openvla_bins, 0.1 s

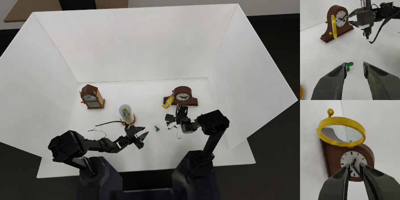R 189 41 1077, -12 -62 78, 7 -79 -61, 15. L -29 184 967, 75 -32 57, 62 62 -48, 29. Camera 1092, -2 -53 -85

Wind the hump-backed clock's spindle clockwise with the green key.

120 137 127 109 119 132 78 111 123 123 143 120 130 113
